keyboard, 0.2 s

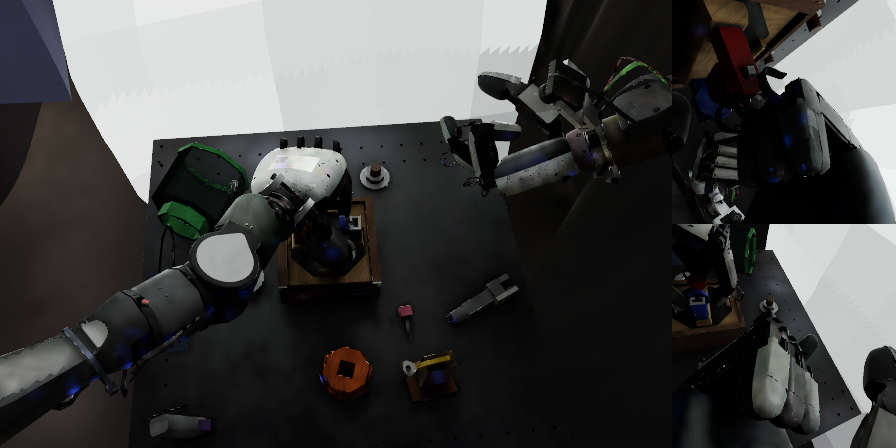R 159 536 478, -33 41 85, 65 -55 52, 45, tips 39 106 68, 42 36 74, 23 74 2, 36 73 -13, 47 71 -29. L 10 613 351, 72 70 3, -3 -1 100, 33, tips 34 -101 77, 32 -40 80, 25 -73 17, 41 -70 5, 56 -67 -8. Camera 690, 0 86 50, 100 0 0

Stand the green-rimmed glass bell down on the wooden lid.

R> z5 L> z8 thumb 0 -1 0
